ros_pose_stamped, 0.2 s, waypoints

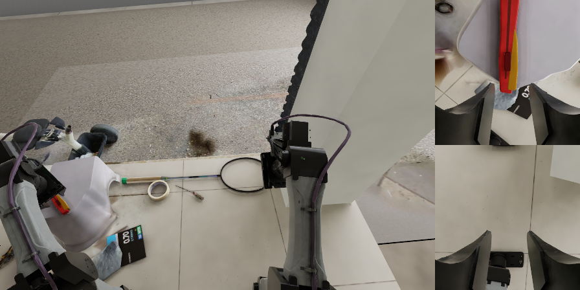R 276 -252 301, 47 1 -88, 0 -100 -1, 42. L 293 433 269, 35 37 -86, 74 -68 1, 40. Camera -42 -57 886, 64 -4 -77, -7 -100 0
right_pose: {position: {x: 0.2759, y: -0.2519, z: 0.3009}, orientation: {x: -0.971, y: 0.001, z: -0.240, w: 0.007}}
right_gripper: {position: 0.0419}
left_pose: {position: {x: 0.2934, y: 0.4326, z: 0.2694}, orientation: {x: -0.882, y: -0.390, z: -0.243, w: 0.101}}
left_gripper: {position: 0.0400}

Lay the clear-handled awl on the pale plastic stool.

right_pose: {position: {x: 0.2763, y: -0.2516, z: 0.3011}, orientation: {x: -0.971, y: 0.004, z: -0.237, w: 0.004}}
right_gripper: {position: 0.0422}
left_pose: {position: {x: 0.3244, y: 0.3100, z: 0.2694}, orientation: {x: -0.872, y: -0.417, z: -0.235, w: 0.100}}
left_gripper: {position: 0.0402}
